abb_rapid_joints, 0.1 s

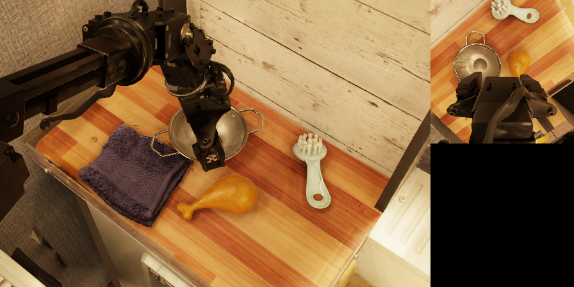R joints 12 3 26 -10 55 55, 294 37 86, 14 -13 -98, -60 -80 2, 56. Camera 35 -183 582, 43 35 -83, 62 -78 0
MoveAbsJ [12.5,2.6,26.3,-10.2,54.5,55.2], vmax, fine, tool0;
g_MoveTo 56.0;

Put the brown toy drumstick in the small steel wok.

MoveAbsJ [9.0,3.1,28.2,-11.7,53.1,62.4], vmax, fine, tool0;
